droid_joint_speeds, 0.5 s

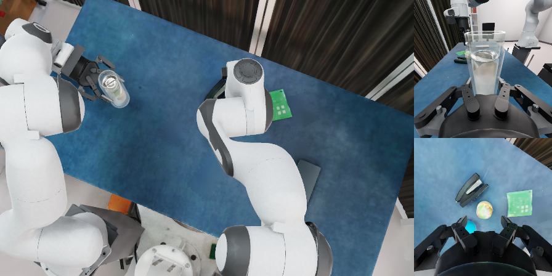R joints 6 35 24 -105 -17 135 -44, 563 59 92, -3 2 -100, 61 -79 -3, 85. L joints 21 38 24 -114 -55 82 118, 418 403 102, 7 -92 -38, -100 -8 1, 59. Camera 218 -64 1473, 16 11 -98, 53 -85 -1

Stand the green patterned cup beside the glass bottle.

[-0.01, 0.00, 0.01, 0.00, -0.02, 0.00, 0.00, 0.00, 0.01, 0.00, -0.01, 0.00, 0.01, 0.01, -0.01, 0.77]
